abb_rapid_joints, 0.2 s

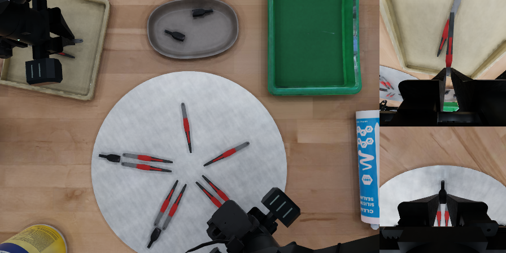R joints 30 120 87 -56 5 74, -182 -112 32, 6 6 -100, -71 70 0, 13. L joints 45 86 48 -36 13 -141, 177 222 51, 2 -33 -94, 100 7 -1, 8. Camera -2 -15 704, 2 1 -100, -1 -100 -1
T_ROB_R: MoveAbsJ [29.7,120.0,87.1,-56.2,5.1,73.9], vmax, fine, tool0;
T_ROB_R: g_MoveTo 12.9;
T_ROB_L: MoveAbsJ [45.3,86.1,47.7,-36.2,12.5,-141.5], vmax, fine, tool0;
T_ROB_L: g_MoveTo 8.5;

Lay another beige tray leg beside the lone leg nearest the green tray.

T_ROB_R: MoveAbsJ [29.5,120.7,85.5,-53.7,4.7,73.4], vmax, fine, tool0;
T_ROB_R: g_MoveTo 0.0;
T_ROB_L: g_MoveTo 0.0;
